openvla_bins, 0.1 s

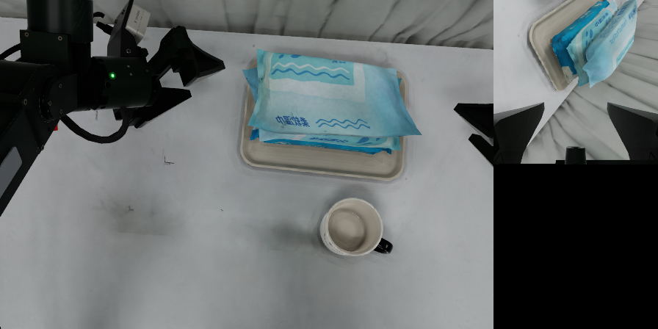R 293 -49 607, -56 -44 70, -56 -42 -71, 81. L -60 -106 591, 73 -15 67, -60 32 73, 79. Camera 712, 0 -22 -97

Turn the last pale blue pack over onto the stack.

done
